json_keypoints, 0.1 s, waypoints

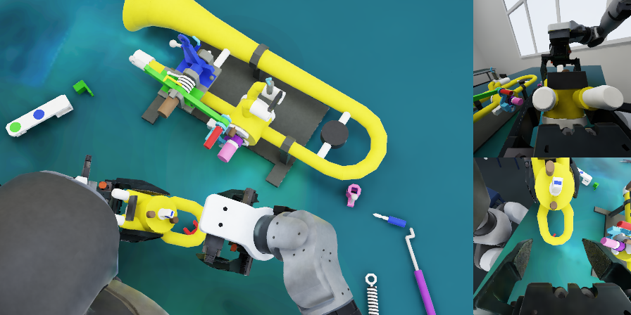R 186 -57 123, -3 74 -67, 99 14 10, 76. L 171 13 144, 26 -96 9, -96 -26 -11, 52. Camera 6 -175 949, 33 14 -93, 40 -92 0
{"right": {"points": [190.3, -146.1, 203.4, 139.1, -63.8, 117.9, 233.6, -50.7, 127.8]}, "left": {"points": [139.9, 128.8, 132.7, 136.2, 3.8, 140.1, 204.9, 22.8, 147.8]}}

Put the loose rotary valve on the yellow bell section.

{"right": {"points": [185.2, -181.7, 210.3, 148.6, -84.7, 133.2, 243.5, -86.3, 145.6]}, "left": {"points": [140.3, 128.9, 133.4, 145.2, 6.4, 141.0, 195.6, 20.0, 146.4]}}
